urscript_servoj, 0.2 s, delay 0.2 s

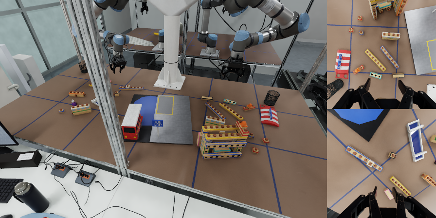R joints 27 -96 138 -107 106 17, 252 -422 167, -7 -26 -96, 74 -66 13, 53. L joints -50 -67 -140 -97 -123 -52, 289 512 253, 0 1 -100, -1 -100 -1, 88. Camera 1442 365 842, -75 -23 -62, -29 96 0
servoj([0.4732, -1.6719, 2.4155, -1.8733, 1.8446, 0.2963]) # right
rq_move(100) # right
servoj([-0.8797, -1.1621, -2.4482, -1.6877, -2.1416, -0.9103]) # left
rq_move(0) # left

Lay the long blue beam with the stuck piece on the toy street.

servoj([0.2134, -1.3001, 2.2225, -2.1649, 1.5957, -0.1385]) # right
rq_move(99) # right
